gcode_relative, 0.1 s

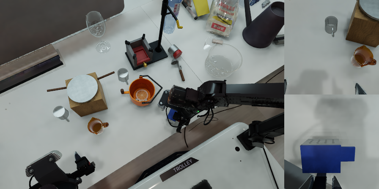R 212 -97 77, 13 9 -99, 58 -81 0, 14. L 236 319 208, 77 3 -63, 4 -100 0, 77. Camera 117 126 771, 32 -18 -93, -48 -87 1

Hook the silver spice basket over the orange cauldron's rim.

T1 G91 G1 X3.2 Y-7.1 Z26.6 A0.2 B0.2 C2.9 S0.0
T2 G91 G1 X0.0 Y0.0 Z0.0 A0.0 B0.0 C0.0 S77.6
